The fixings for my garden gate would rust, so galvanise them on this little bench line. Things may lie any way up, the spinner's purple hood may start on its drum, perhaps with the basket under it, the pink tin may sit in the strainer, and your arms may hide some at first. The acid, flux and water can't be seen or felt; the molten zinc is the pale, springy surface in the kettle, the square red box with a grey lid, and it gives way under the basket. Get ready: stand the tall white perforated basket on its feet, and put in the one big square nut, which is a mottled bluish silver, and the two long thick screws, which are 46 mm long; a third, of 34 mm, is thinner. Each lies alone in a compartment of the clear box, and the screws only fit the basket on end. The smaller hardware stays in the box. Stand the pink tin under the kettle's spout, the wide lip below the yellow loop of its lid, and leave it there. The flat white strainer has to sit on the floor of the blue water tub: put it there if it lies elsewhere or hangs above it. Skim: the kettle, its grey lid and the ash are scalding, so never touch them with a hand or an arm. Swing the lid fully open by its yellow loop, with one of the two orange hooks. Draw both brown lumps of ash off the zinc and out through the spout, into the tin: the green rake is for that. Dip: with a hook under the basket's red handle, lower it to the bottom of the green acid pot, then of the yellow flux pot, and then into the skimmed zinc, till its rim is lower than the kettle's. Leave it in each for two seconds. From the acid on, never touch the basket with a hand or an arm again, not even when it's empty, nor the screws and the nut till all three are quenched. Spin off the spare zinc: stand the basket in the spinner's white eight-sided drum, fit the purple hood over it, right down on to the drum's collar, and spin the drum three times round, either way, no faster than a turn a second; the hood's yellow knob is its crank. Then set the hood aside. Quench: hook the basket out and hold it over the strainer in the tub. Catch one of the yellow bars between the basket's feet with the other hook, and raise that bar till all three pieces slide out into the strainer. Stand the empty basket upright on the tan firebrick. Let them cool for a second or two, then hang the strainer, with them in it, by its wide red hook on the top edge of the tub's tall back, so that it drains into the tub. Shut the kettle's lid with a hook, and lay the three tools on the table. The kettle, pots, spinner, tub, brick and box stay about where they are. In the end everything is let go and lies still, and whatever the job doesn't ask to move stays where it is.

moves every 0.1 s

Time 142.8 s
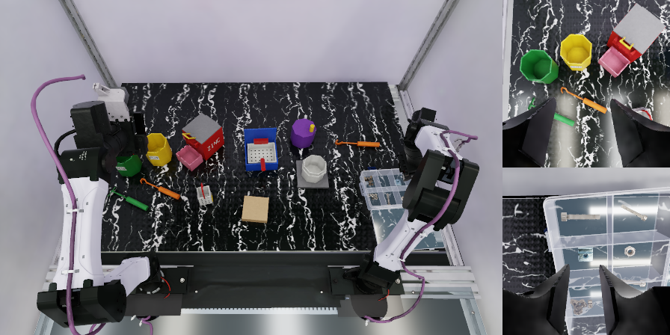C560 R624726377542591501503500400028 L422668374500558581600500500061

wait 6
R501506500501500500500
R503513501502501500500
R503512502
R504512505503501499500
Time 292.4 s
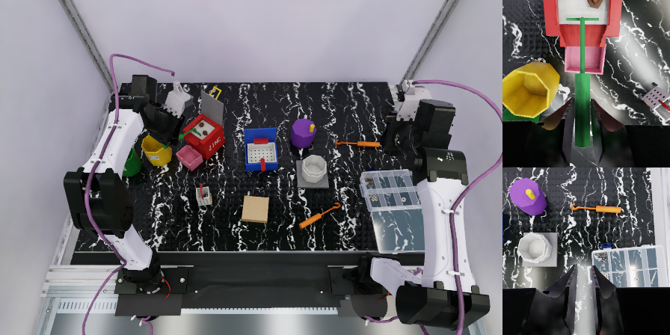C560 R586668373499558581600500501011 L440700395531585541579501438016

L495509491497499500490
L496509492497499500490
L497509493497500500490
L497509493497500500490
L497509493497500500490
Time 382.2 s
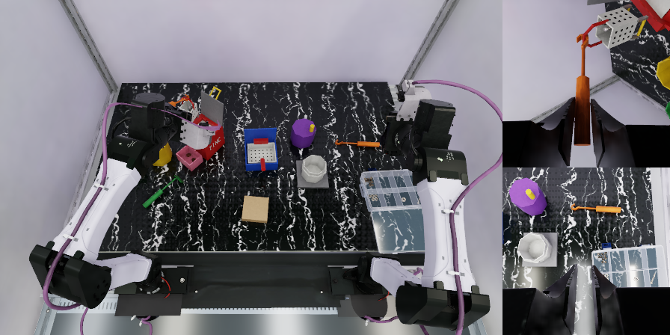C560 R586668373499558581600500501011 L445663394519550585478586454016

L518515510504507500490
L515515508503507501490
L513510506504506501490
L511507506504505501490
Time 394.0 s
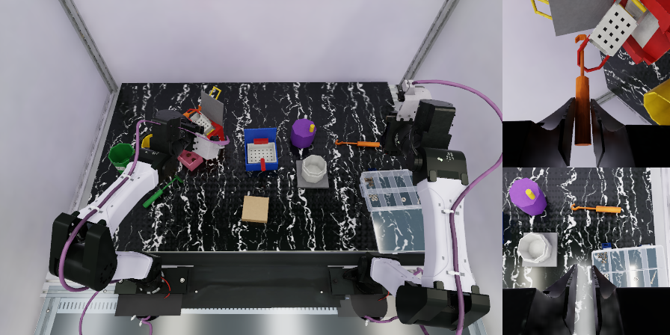C560 R586668373499558581600500501011 L449684402522549584474586456016

L504492497492502502490
L505491496492502503490
L505490496493502503490
L506484499495501503490
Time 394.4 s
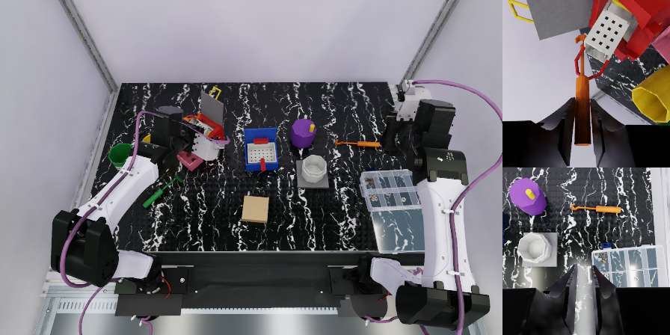C560 R586668373499558581600500501011 L448687400520559578471580447016

L508473503499502501490
L509464507502501500490
L509460507504501499490
L509458506505501499490
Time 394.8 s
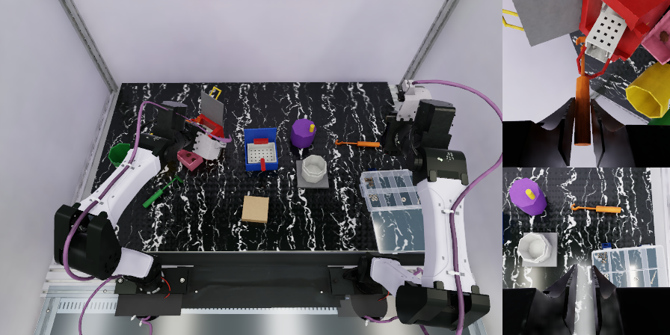C560 R586668373499558581600500501011 L449688400518566573468574441016

L508458507506501499490
L507457508507501499490
L507459508507500499490
L506460508508500498490
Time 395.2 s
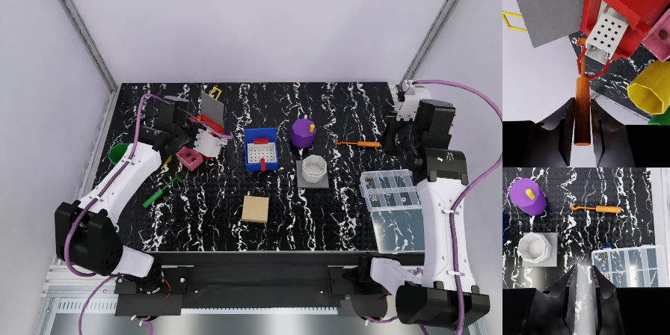C560 R586668373499558581600500501011 L450686400518569570467571438016

L506462508509500498490
L505464507509500497490
L505464508509500497490
L505464507509500497490
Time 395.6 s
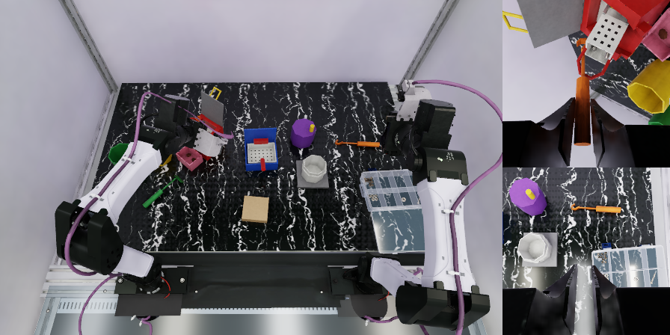C560 R586668373499558581600500501011 L450686400517569570466571438016

L505464508509500497490
L505466507509500497490
L504471508509500497490
L501477507508499497490
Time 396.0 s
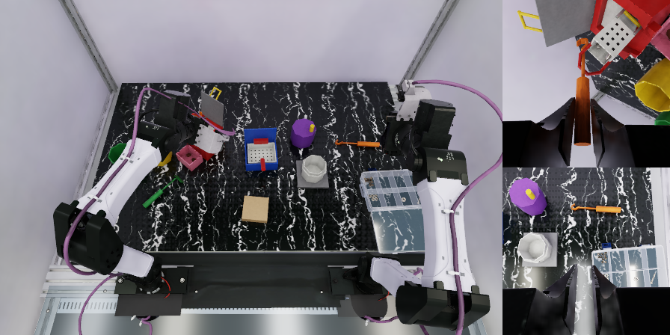C560 R586668373499558581600500501011 L452681400519568571466572440016

L498483506507499497490
L498486505506499498490
L498488504505499498490
L499491503504499499490
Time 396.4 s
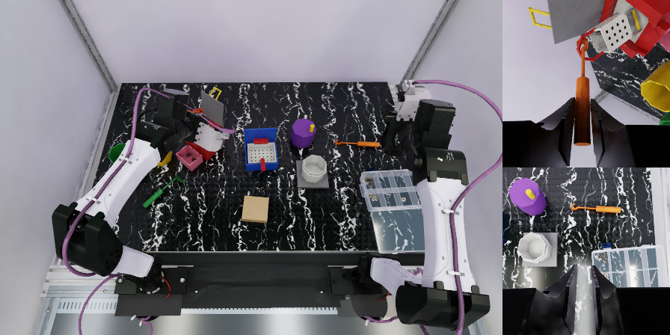C560 R586668373499558581600500501011 L453678401520565573467575442016

L500494503503499499490
L499496502
L499498501
hold
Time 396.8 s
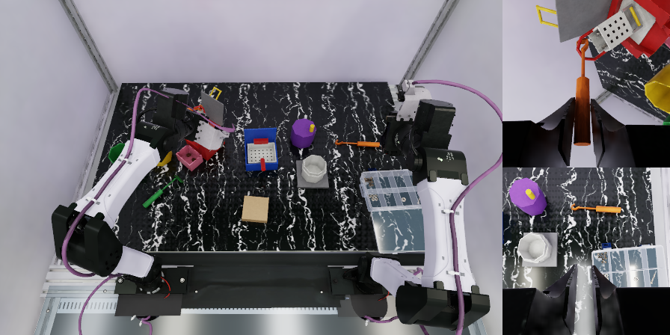C560 R586668373499558581600500501011 L453677402520563575468576444016

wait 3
L500502500
L500503499
L500507499498500501490
L500511497497501501490
L500517497496501502490
L502523495494501502490
L502525496495501502490
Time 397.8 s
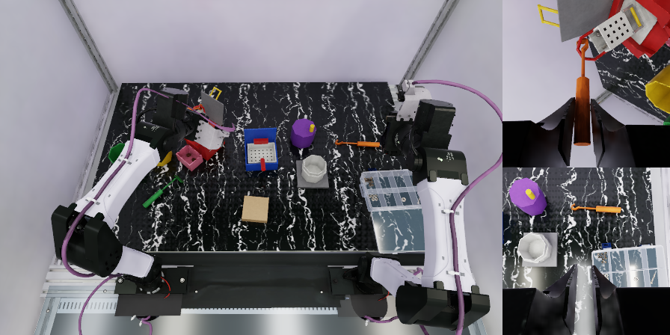C560 R586668373499558581600500501011 L453677402520563575468577444016

L502526497495501502490
L501526497496501502490
L501524497498501501490
L501524497499500501490
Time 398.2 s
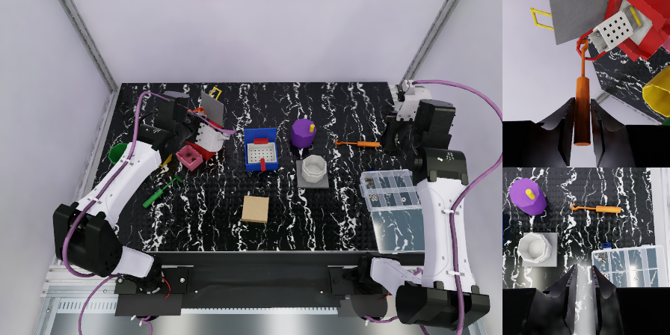C560 R586668373499558581600500501011 L453680402520563575468577444016

L500524496499499500490
L500523496
L500523496500499500490
L500525496
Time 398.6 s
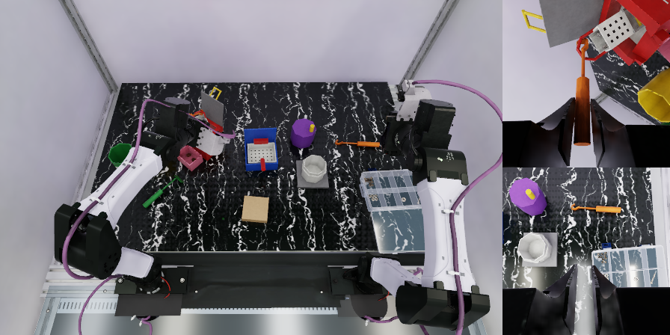C560 R586668373499558581600500501011 L453684402520562576470578445016

L499527495
L500526496
L500525496
L500521496
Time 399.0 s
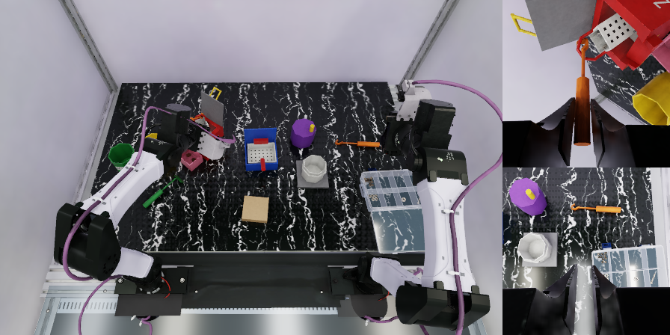C560 R586668373499558581600500501011 L453688401520561577470578446016

L500521496497500501490
L500522496497500502490
L500521495497500502490
L500523495496500502490
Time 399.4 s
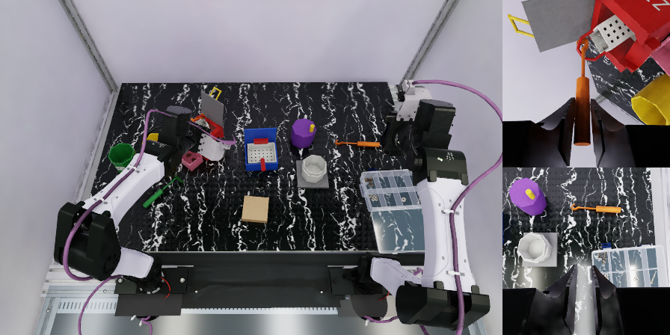C560 R586668373499558581600500501011 L453689401520560577470579447016

L500524495495500502490
L500524496495500502490
L500524496495501502490
L501523496495501502490
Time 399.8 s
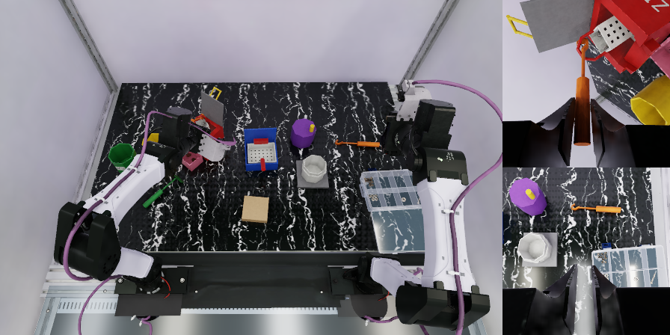C560 R586668373499558581600500501011 L453690402520559578470579447016

L501522496495501502490
L501521496495501503490
L501522495495501503490
L501522495495501503490
L501522495494501503490
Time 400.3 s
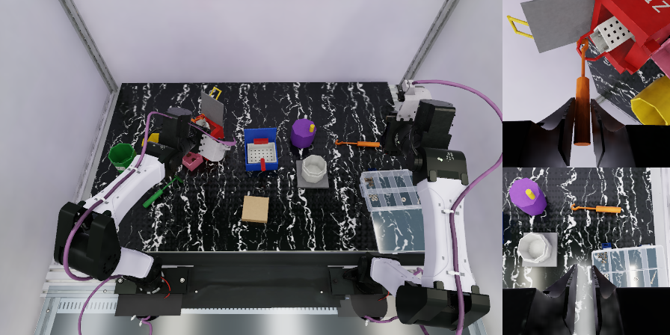C560 R586668373499558581600500501011 L453690402521559578471580447016

L500522495494501503490
L500520496495501503490
L499518497495501502490
L500513498496501502490
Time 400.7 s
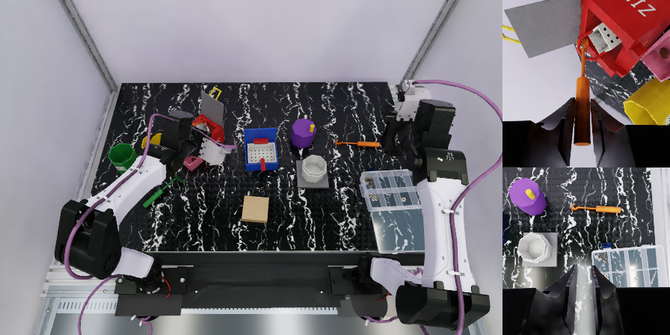C560 R586668373499558581600500501011 L453694401520562576469578445016

L500506499
hold
hold
hold
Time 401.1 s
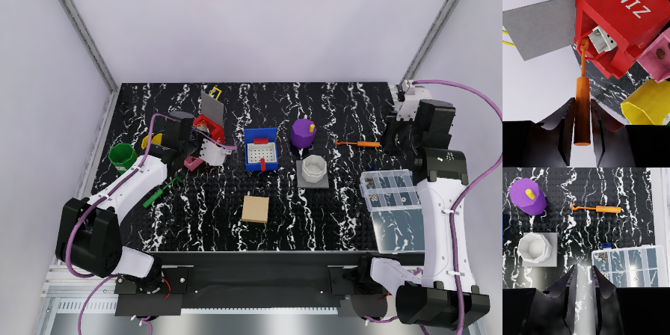C560 R586668373499558581600500501011 L453695400520563575469577444016

hold
hold
hold
L500498501
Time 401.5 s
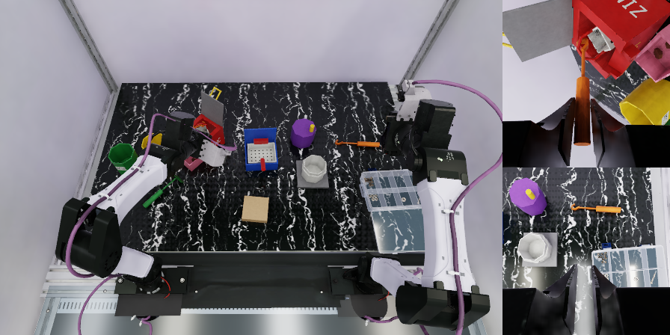C560 R586668373499558581600500501011 L453696400519564574468576443016

L500497501
L500497501
L500499501501498499490
L500500500500496499490
L501499500500494499490
L502499500500492498490
L502498500500489497490
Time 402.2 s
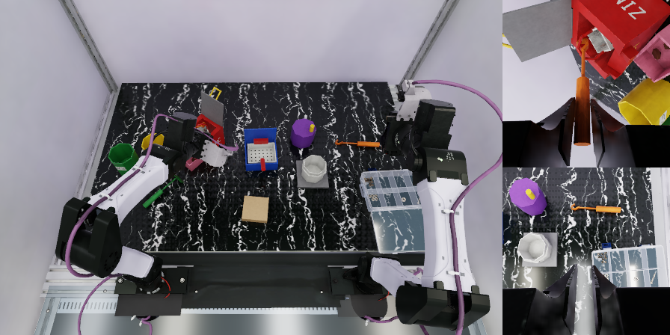C560 R586668373499558581600500501011 L453696400518564575469576443016

L502496501500487496490
L503495501500486496490
L503494500500486496490
L503494500500486496490
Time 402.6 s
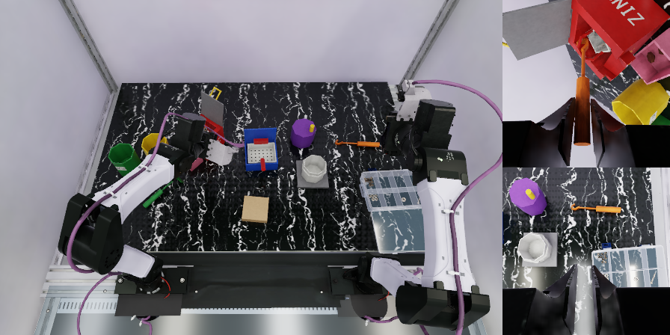C560 R586668373499558581600500501011 L455697399512565575475575439016

L502495499500486496490
L503495499500486496490
L503496498500486496490
L503496498499486496490
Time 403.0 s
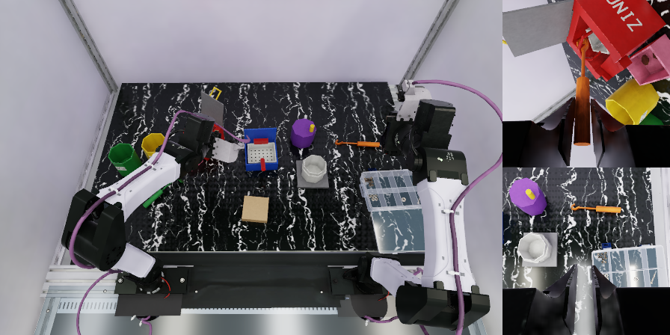C560 R586668373499558581600500501011 L457697398506565575483575436016

L502497498499485497490
L502497498499486497490
L502497497499486498490
L501497497499488499490
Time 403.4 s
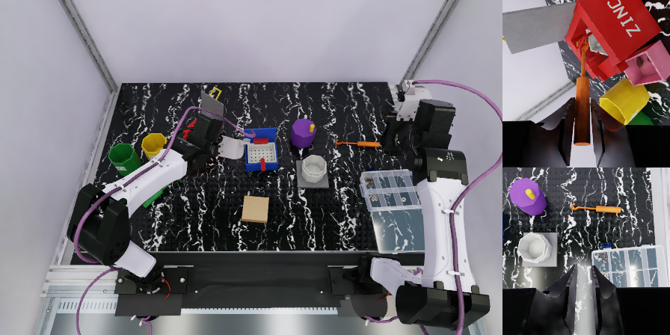C560 R586668373499558581600500501011 L459696397501566575490575434016

L501497497499489500490
L500498498499491500490
L499498498500492500490
L498499498500494500490
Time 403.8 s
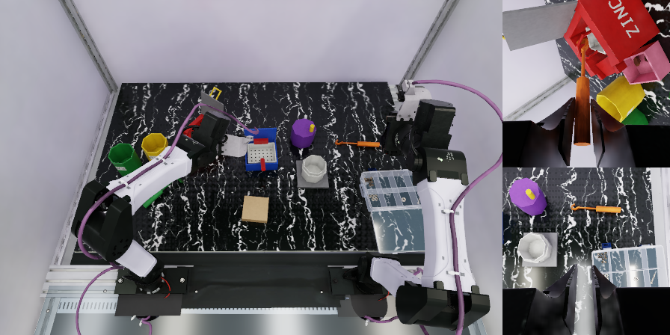C560 R586668373499558581600500501011 L460696397497566575493574434016

L497501498499495500490
L497502498499496500490
L498502498499496500490
L498502499499497500490
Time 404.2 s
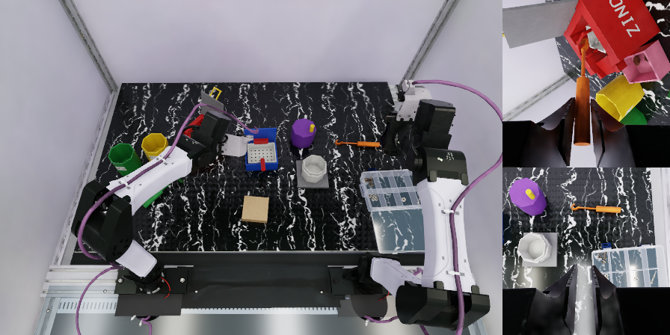C560 R586668373499558581600500501011 L460696397496566575494575434016

L498502499499497500490
L498502499499497500490
L498502499499497500490
hold
